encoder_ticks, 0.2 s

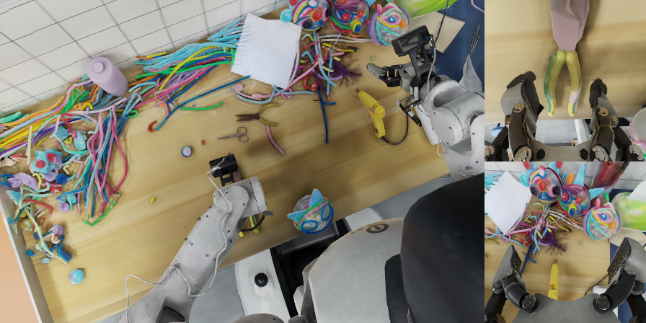R joints -89 -74 91 -128 -75 1 63, 459 -244 227, 82 12 -56, 15 -99 2, 120. L joints 69 -47 -37 -113 45 52 -79, 243 190 27, -1 -1 -100, 0 -100 1, 65. Camera 229 192 1218, 10 -3 -99, -31 -95 0
1033,1204,3082,597,1198,2059,2767,120,2836,1508,1622,758,2559,2640,1144,65

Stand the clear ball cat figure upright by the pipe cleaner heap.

1033,1204,3082,597,1198,2059,2767,120,2795,1541,1627,697,2563,2667,1077,66
